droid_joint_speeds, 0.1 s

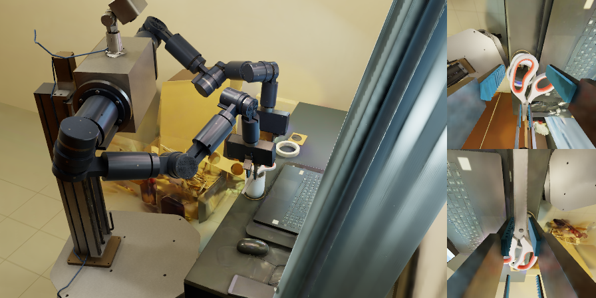R joints 159 -122 50 46 33 -104 -18, 447 -39 150, 4 16 -99, -96 28 0, 20. L joints -146 -113 133 -57 -34 104 -129, 480 91 172, -5 -16 -99, 96 -27 0, 58. Camera 478 -1313 1131, -9 82 -56, 99 10 0

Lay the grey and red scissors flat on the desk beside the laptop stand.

[0.00, 0.00, 0.00, 0.00, 0.00, 0.00, 0.00, 0.94, 0.09, 0.03, 0.06, -0.03, 0.03, -0.08, 0.13, 0.37]
